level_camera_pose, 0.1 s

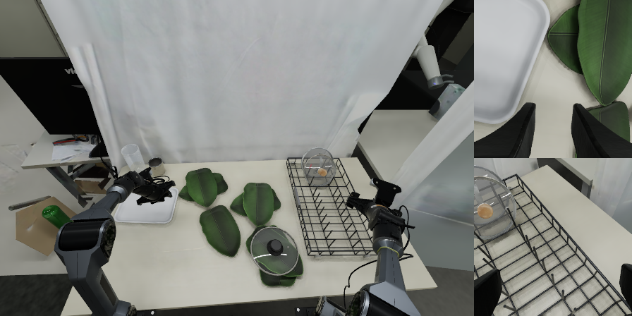R 480 642 408, 39 64 66, 86 0 -52, 100. L -278 771 519, 28 88 38, 86 -41 31, 30. Camera 913, 2 72 70, 100 -3 0
R620660352539564566586500448100 L430693380528588538586459531030

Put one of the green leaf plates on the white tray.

R621660352539565565586500448100 L436700398546583531576445535025
